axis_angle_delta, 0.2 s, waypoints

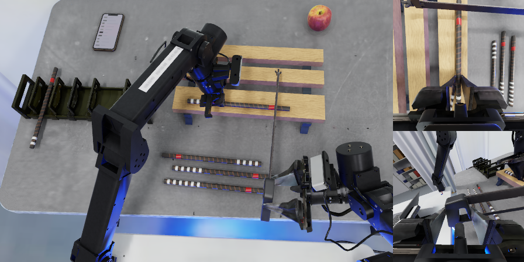R 162 -84 140, -1 94 -33, 93 -11 -35, 56. L 418 27 84, -4 -30 -95, -100 8 2, 12. Camera -16 0 863, 41 10 -91, 5 -99 -9

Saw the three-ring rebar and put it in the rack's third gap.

right position: 1.0 -2.9 1.8; rotation: -0.92 -0.34 -0.21 6.9; gripper: 1.6
left position: -0.2 0.4 0.8; rotation: 0.83 0.47 0.30 0.6; gripper: 0.0
